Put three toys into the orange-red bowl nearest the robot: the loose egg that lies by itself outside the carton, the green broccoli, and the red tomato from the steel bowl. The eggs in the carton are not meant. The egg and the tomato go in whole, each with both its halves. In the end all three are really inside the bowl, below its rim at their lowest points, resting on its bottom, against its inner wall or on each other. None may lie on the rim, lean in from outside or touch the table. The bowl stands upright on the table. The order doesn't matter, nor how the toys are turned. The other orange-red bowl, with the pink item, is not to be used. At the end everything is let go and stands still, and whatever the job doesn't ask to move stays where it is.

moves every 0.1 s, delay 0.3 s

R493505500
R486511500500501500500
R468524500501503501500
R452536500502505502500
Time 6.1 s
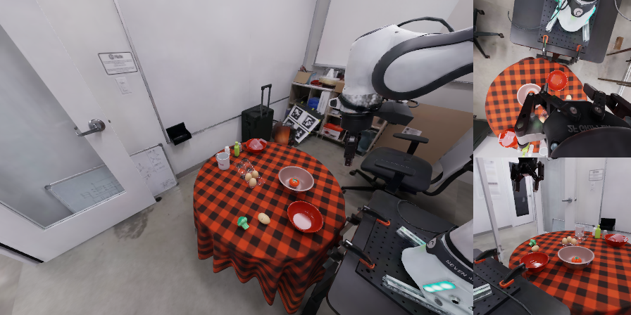C539 R590588350515597483442495418083e655481277

R436548500503507502500
R428556500504508502500
R423560501504510502500
R421561503504511502500
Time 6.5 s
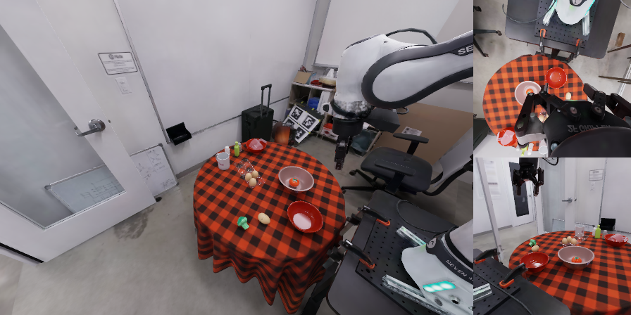C539 R583594350513598485441495419083e650481281

R420561504504512503500
R419562505504513503500
R419563505504514503500
R420564505504514503500
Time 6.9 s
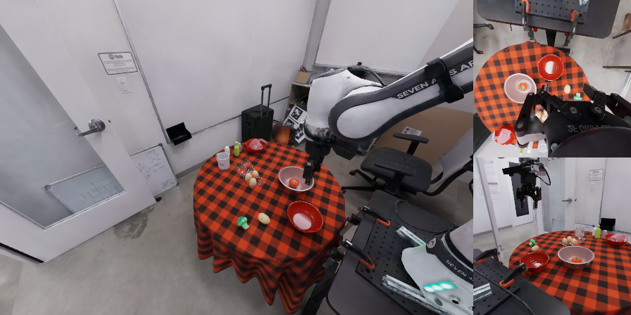C539 R563610349510599489435498424083e635481293

R421565507505513503500
R422566508505512503500
R423568508505511503500
R424570508505510502500
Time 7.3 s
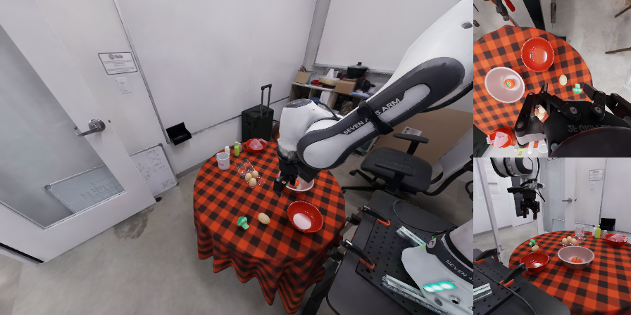C539 R542628349505600493426499433083e616487306

R428572510505509502500
R432573511505508501500
R443567511504505501500
R453561512503503500500
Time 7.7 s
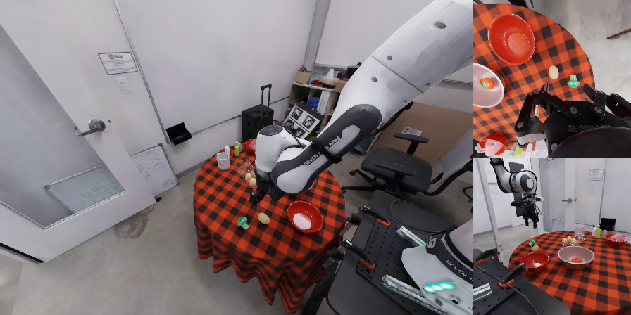C539 R521647348501600496419499441083e598500315

R466548512503502500500
R476536513503501501500
R484521512503501501500
R490509510503501501500
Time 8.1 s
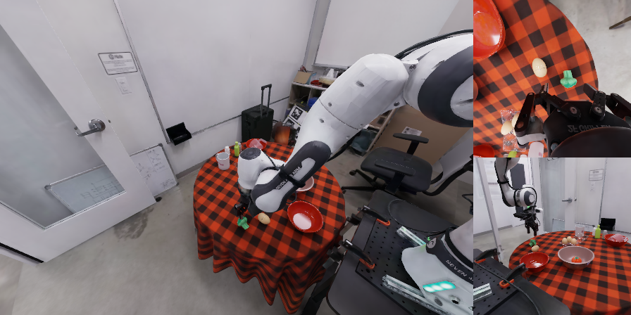C539 R507666348501600497417499445083e583516319

R493502508
R494498507
R495498506
R496498505
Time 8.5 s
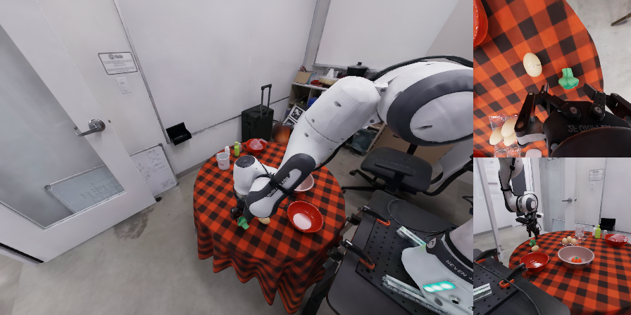C539 R504673349500600497416499445083e579524321

R497499505
R497499505
R497499505
R497499505
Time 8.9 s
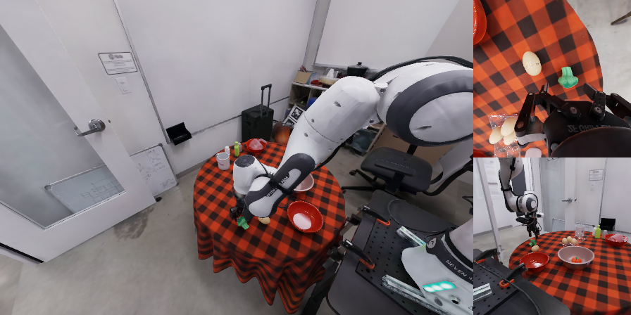C539 R503673350500600498416498445083e579524321

R497499504
R498500503
hold
hold
hold
